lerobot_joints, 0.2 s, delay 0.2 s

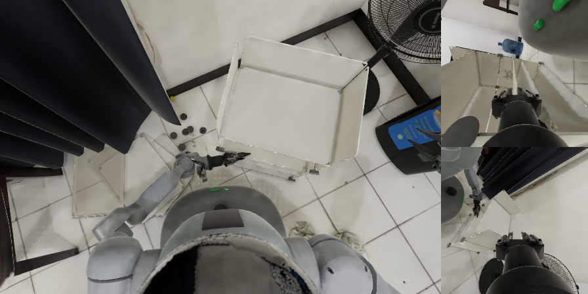R joints -128 40 144 112 46 15 -85, 257 -431 776, 74 51 -45, 56 -9 82, 30. L joints 51 -64 20 -75 73 -38 -19, 343 -128 239, 18 -98 -12, -21 8 -97, 19. Camera 136 5 1243, 24 -1 -97, -4 -100 0
{"right_j1.pos": -128.0, "right_j2.pos": 40.4, "right_j3.pos": 144.4, "right_j4.pos": 111.8, "right_j5.pos": 46.1, "right_j6.pos": 15.2, "right_j7.pos": -85.0, "right_grip.pos": 31, "left_j1.pos": 51.2, "left_j2.pos": -63.6, "left_j3.pos": 20.0, "left_j4.pos": -75.2, "left_j5.pos": 72.9, "left_j6.pos": -38.1, "left_j7.pos": -18.7, "left_grip.pos": 20}

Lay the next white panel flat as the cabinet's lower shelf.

{"right_j1.pos": -128.0, "right_j2.pos": 40.4, "right_j3.pos": 144.4, "right_j4.pos": 111.8, "right_j5.pos": 46.1, "right_j6.pos": 15.2, "right_j7.pos": -85.0, "right_grip.pos": 31, "left_j1.pos": 48.1, "left_j2.pos": -59.5, "left_j3.pos": 25.2, "left_j4.pos": -83.0, "left_j5.pos": 71.3, "left_j6.pos": -31.0, "left_j7.pos": -4.7, "left_grip.pos": 33}
